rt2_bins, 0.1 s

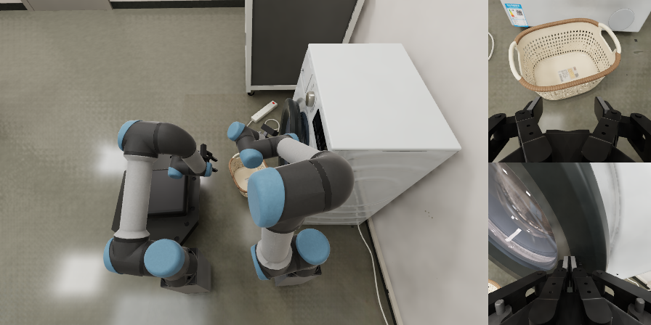R 420 -227 596, 0 -75 -66, -82 -39 43, 1. L 588 119 270, 0 -68 -73, -100 0 0, 64. Camera -167 -11 1503, 52 -3 -85, -7 -100 -1

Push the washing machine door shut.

0 128 127 128 128 128 128 254 128 128 128 128 128 128 63
